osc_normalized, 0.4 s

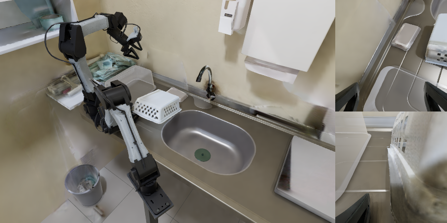R 170 144 16, 92 31 -23, 32 -95 2, 48. L 330 338 253, 60 -37 -71, -68 -70 -21, 80. Camera -180 -632 733, 46 61 -64, 81 -59 1

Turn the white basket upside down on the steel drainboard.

[-0.219, -0.071, 0.002, -0.082, 0.249, -0.009, 0.03, 0.000, 0.000, 0.000, 0.000, 0.000, 0.000, -0.64]
